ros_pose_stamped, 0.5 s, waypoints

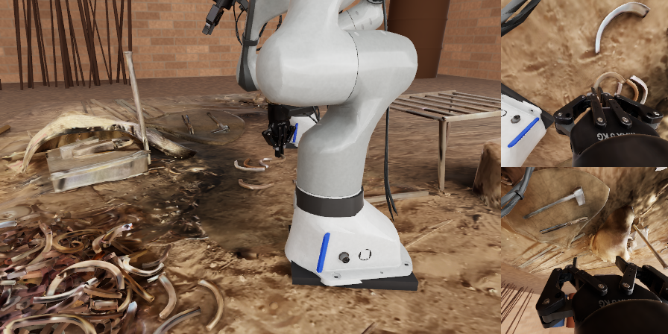R 354 -431 406, 50 1 -86, -2 100 0, 88. L 73 -137 34, -2 -1 -100, 74 67 -2, 10. Camera 98 936 383, 6 -94 -35, -100 -6 0
right_pose: {position: {x: 0.3539, y: -0.4313, z: 0.4063}, orientation: {x: -0.012, y: 0.965, z: 0.001, w: 0.262}}
right_gripper: {position: 0.0876}
left_pose: {position: {x: 0.0735, y: -0.1368, z: 0.0337}, orientation: {x: -0.403, y: -0.915, z: 0.007, w: 0.009}}
left_gripper: {position: 0.0103}

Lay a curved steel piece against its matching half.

left_pose: {position: {x: 0.0776, y: -0.1380, z: 0.0155}, orientation: {x: -0.405, y: -0.914, z: 0.011, w: 0.007}}
left_gripper: {position: 0.0004}
